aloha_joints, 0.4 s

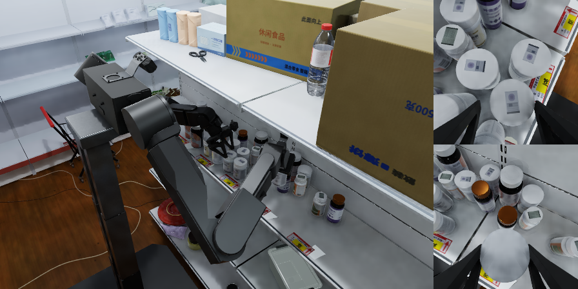R joints -8 53 6 -111 -58 7 64, 412 -326 166, 60 30 -74, 46 -89 1, 52. L joints 41 -18 -67 104 44 9 -66, 383 -68 91, 27 -52 -81, -88 -48 2, 65. Camera -298 -921 870, 49 67 -56, 81 -59 0
[0.714, -0.311, -1.166, 1.809, 0.768, 0.165, -1.160, 0.65, -0.138, 0.932, 0.097, -1.944, -1.005, 0.119, 1.111, 0.52]

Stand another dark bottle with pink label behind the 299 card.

[0.712, -0.240, -1.093, 1.806, 0.640, 0.391, -1.139, 0.66, -0.114, 0.841, 0.204, -2.004, -0.913, 0.121, 1.091, 0.12]
